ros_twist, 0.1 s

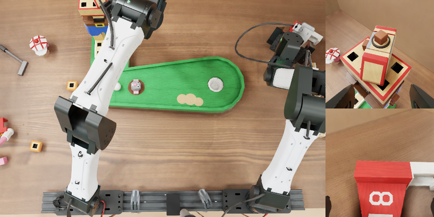R 547 -441 36, 74 -57 -35, -60 -80 1, 97. L 511 161 289, 62 61 -50, 70 -71 0, 56. Camera 32 22 907, 28 1 -96, -1 -100 -1

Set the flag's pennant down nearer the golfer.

right_twist: {linear: {x: 0.036, y: -0.036, z: -0.034}, angular: {x: 0.02, y: 0.00, z: -0.03}}
right_gripper: {position: 0.098}
left_twist: {linear: {x: 0.000, y: 0.000, z: 0.000}, angular: {x: 0.00, y: 0.00, z: 0.00}}
left_gripper: {position: 0.056}
